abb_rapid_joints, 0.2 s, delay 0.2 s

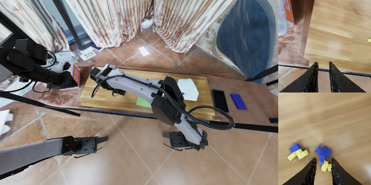R joints 56 140 124 -70 19 81, 313 67 38, 30 -13 -95, -42 -91 -1, 26. L joints 4 86 71 -63 8 -3, 305 311 135, 22 -13 -97, 9 -98 15, 20. Camera 60 -23 555, 40 -4 -92, -5 -100 2
T_ROB_R: MoveAbsJ [56.4,140.0,123.6,-69.9,18.7,80.7], vmax, fine, tool0;
T_ROB_R: g_MoveTo 25.7;
T_ROB_L: MoveAbsJ [4.2,85.8,71.1,-62.9,7.9,-3.2], vmax, fine, tool0;
T_ROB_L: g_MoveTo 20.0;

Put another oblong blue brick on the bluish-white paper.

T_ROB_R: MoveAbsJ [56.4,140.6,122.5,-67.3,19.0,81.0], vmax, fine, tool0;
T_ROB_R: g_MoveTo 25.0;
T_ROB_L: g_MoveTo 20.4;
